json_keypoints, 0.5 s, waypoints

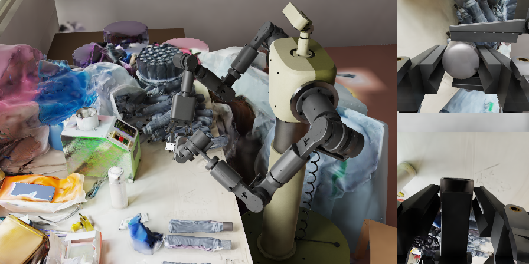R 465 -35 204, 21 41 -89, -98 4 -21, 36. L 465 -32 201, 5 -86 -51, -20 -51 84, 32. Camera 533 1500 1315, -8 -82 -56, -99 10 0
{"right": {"points": [439.6, -84.5, 310.1, 491.9, -36.3, 209.5, 437.4, -34.0, 197.8]}, "left": {"points": [458.4, 71.4, 261.7, 459.7, -45.1, 222.7, 470.0, -18.6, 179.0]}}

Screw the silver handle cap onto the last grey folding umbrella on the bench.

{"right": {"points": [427.6, -112.2, 342.2, 484.8, -60.6, 242.3, 409.4, -69.5, 224.9]}, "left": {"points": [457.7, 77.8, 265.8, 462.0, -30.4, 213.3, 466.0, -20.3, 196.5]}}
